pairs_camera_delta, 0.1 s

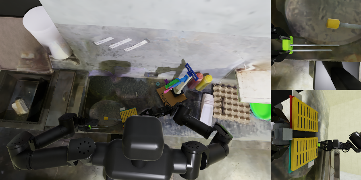R 39 214 1132, -87 39 29, -26 -88 39, 48. L -361 273 1217, 12 35 93, -2 94 -35, 24. Camera 1284, 1 -34 -94

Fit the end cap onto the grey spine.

R: rotation rx=+0.0 ry=-0.1 rz=+0.0 grip=-45 | L: position x=-1 y=-2 z=-1 rotation rx=+0.2 ry=+0.0 rz=-0.1 grip=-24
